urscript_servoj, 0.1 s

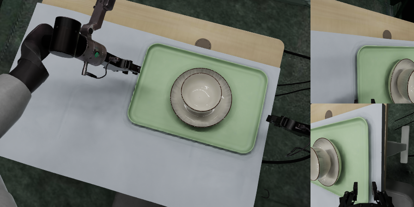R joints 40 49 -67 -77 111 40 -8, 454 -173 77, 26 55 -79, 0 -82 -58, 29. L joints -49 47 69 -60 -102 56 -1, 485 253 82, 17 -49 -85, 0 -87 50, 28. Camera 151 82 1076, 25 7 -96, 27 -96 0
servoj([0.6941, 0.8612, -1.1750, -1.3387, 1.9332, 0.6904, -0.1428]) # right
rq_move(151) # right
servoj([-0.8521, 0.8193, 1.1960, -1.0478, -1.7791, 0.9710, -0.0195]) # left
rq_move(155) # left

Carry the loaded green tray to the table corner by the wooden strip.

servoj([0.7014, 0.9427, -1.1502, -1.4326, 1.9914, 0.7173, -0.1858]) # right
rq_move(110) # right
servoj([-0.8660, 0.8957, 1.1690, -1.1346, -1.8330, 1.0095, 0.0292]) # left
rq_move(110) # left
